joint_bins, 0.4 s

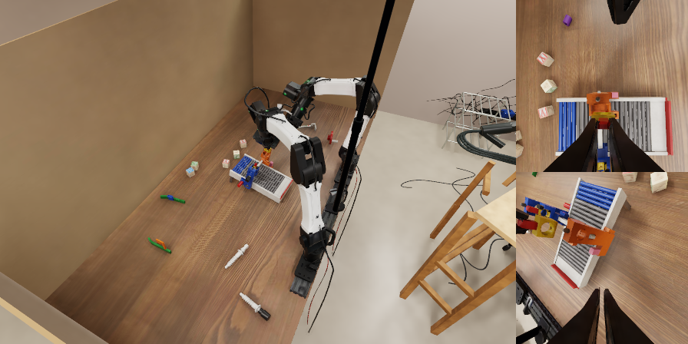R joints -8 84 68 -61 -37 -26, 302 -186 189, 25 58 -78, 44 -78 -44, 5. L joints -37 108 103 -61 18 56, 326 -59 215, 12 -48 -87, -98 7 -17, 9. Camera -65 832 1046, 31 -62 -72, -90 -44 0

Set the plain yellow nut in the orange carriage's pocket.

128 128 128 128 128 128 13 127 130 119 136 128 128 0
